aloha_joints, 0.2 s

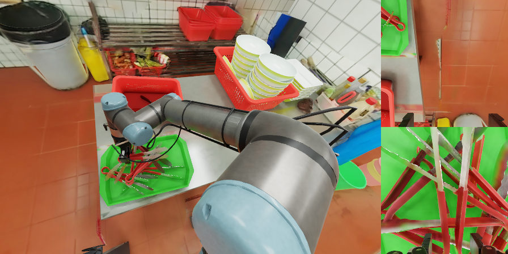R joints 116 -72 106 -114 -82 -51, 380 77 83, -23 5 -97, -95 23 23, 49. L joints 73 -126 111 -102 -82 -16, 373 362 435, 47 0 -88, -1 100 -1, 87. Camera 82 0 776, 47 -31 -83, -32 -93 17
[1.273, -2.196, 1.932, -1.779, -1.430, -0.279, 1.00, 2.029, -1.251, 1.850, -1.986, -1.428, -0.891, 0.55]

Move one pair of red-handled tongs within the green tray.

[1.273, -2.196, 1.932, -1.779, -1.430, -0.279, 1.00, 2.029, -1.247, 1.854, -1.994, -1.428, -0.890, 0.09]
